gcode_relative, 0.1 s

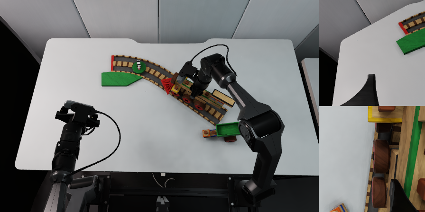R 400 -112 129, 6 7 -100, 85 -52 1, 31. L 277 339 220, 85 19 -49, -7 -88 -47, 74. Camera -5 37 954, 37 1 -93, 2 -100 0

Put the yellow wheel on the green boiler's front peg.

T1 G91 G1 X1.0 Y-2.1 Z-4.3 A-0.2 B0.2 C-0.7 S15.0
T2 G91 G1 X-13.2 Y3.4 Z-8.5 A-1.6 B3.4 C1.9 S73.9
